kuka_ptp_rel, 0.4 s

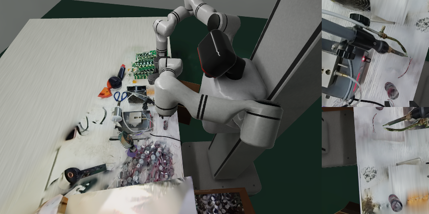R joints 25 55 -120 -111 -101 -80 134, 239 -326 132, 0 0 -100, 100 -5 0, 36. L joints -102 -106 147 75 90 76 -203, 223 -60 133, 0 -1 -100, -95 -30 0, 37. Camera 265 493 924, -2 -61 -79, -100 3 0

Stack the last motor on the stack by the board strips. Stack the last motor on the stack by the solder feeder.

END
